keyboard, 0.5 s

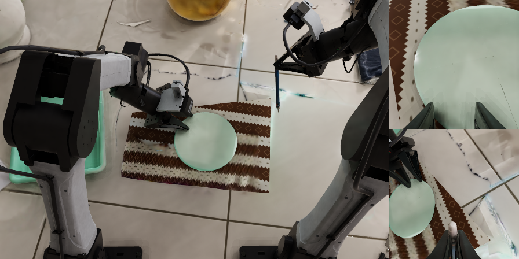R 191 553 390, -69 72 13, 51 35 78, 7. L -13 698 323, 77 62 -16, -23 4 -97, 34. Camera 718, 1 92 39, 100 -1 0

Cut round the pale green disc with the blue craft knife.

R> a26 f20 s19 i12 q4 j14 x7 L> a6 f6 s6 k2 j2
